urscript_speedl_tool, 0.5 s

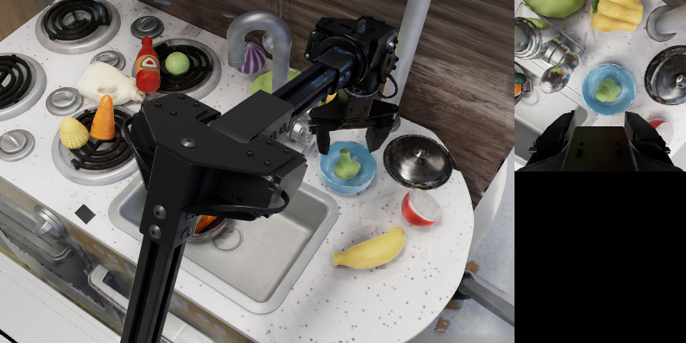R 110 527 416, -1 100 1, 100 1 9, 50. Camera 620, 0 82 57, 100 0 0

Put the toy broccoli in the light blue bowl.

speedl(in_tool([-0.006, -0.007, -0.005, 0.01, -0.01, 0.00]), a=5)
rq_move(0)
